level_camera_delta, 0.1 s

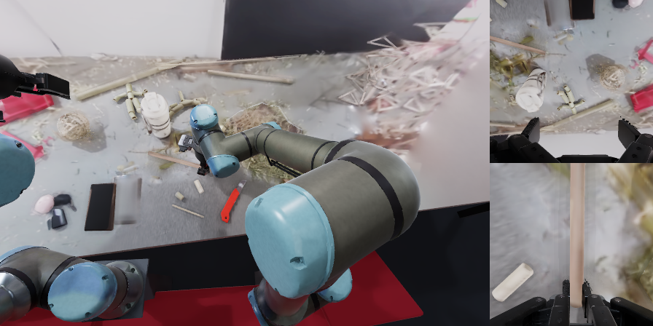R -48 835 386, 0 100 -1, 23 1 97, 15. L -375 433 356, -3 87 49, -100 -1 -6, 88. Camera 858, 10 89 44, 99 -11 0

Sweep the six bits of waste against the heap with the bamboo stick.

R499483501500500500485
